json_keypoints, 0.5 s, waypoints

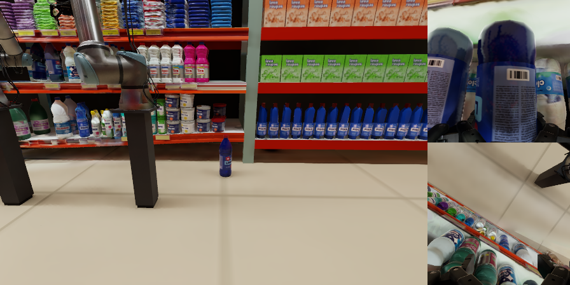R 398 160 909, 12 7 -99, -55 84 0, 88. L 603 556 730, 92 -19 -34, 19 98 -4, 77. Camera -962 -732 644, 95 3 -30, 3 -100 0
{"right": {"points": [384.5, 151.7, 1028.1, 427.9, 115.5, 909.4, 368.9, 205.5, 909.2]}, "left": {"points": [492.6, 578.5, 771.2, 612.1, 603.0, 728.1, 593.9, 508.2, 731.9]}}

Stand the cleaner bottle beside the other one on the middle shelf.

{"right": {"points": [385.5, 150.9, 1027.4, 428.1, 115.4, 908.1, 369.1, 205.4, 908.8]}, "left": {"points": [493.1, 577.3, 755.3, 612.7, 581.8, 725.4, 601.4, 525.8, 726.6]}}
